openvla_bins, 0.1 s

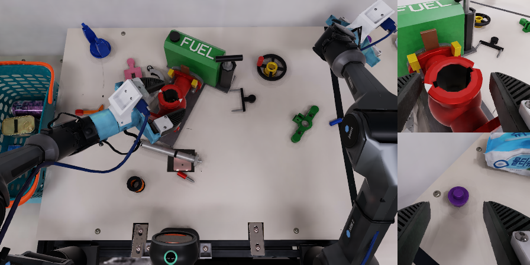R 444 -253 756, 66 -28 70, 59 77 -24, 59. L -71 -82 678, 75 -38 54, 57 78 -25, 79. Camera 709, -1 -28 -96

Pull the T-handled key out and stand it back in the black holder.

128 128 128 128 128 128 157 128 128 128 128 128 128 213
